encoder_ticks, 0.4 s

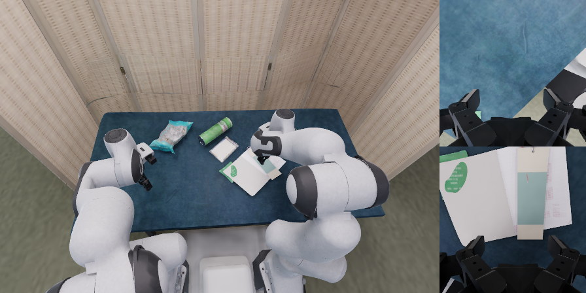R joints -33 -2 34 -144 2 142 -78, 458 -245 148, -1 1 -100, 53 -85 -1, 85. L joints 11 -37 4 -163 3 126 14, 313 335 228, 0 0 -100, -72 -69 0, 85. Camera -150 39 1165, 56 -4 -83, -4 -100 2
1676,2023,2429,406,2075,3666,1161,85,2173,1632,2096,198,2086,3482,2202,85

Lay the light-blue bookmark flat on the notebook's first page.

1679,2023,2427,409,2074,3664,1161,85,2173,1632,2096,198,2086,3482,2202,85
